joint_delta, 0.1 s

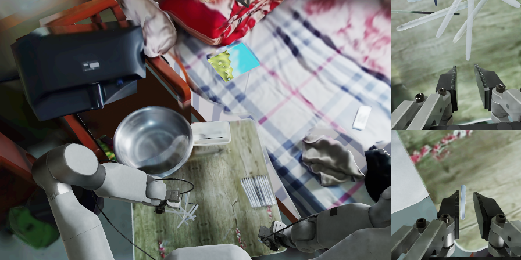R joints 64 34 -166 131 58 -8 9, 173 -270 84, 8 21 -97, 93 -36 -1, 19. L joints -47 -71 125 -113 -71 27 5, 333 138 78, 4 0 -100, -99 15 -4, 19. Camera 75 16 1336, 44 -3 -90, -6 -100 0

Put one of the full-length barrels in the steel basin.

R500500500500500500500501 L505493504505512489513500
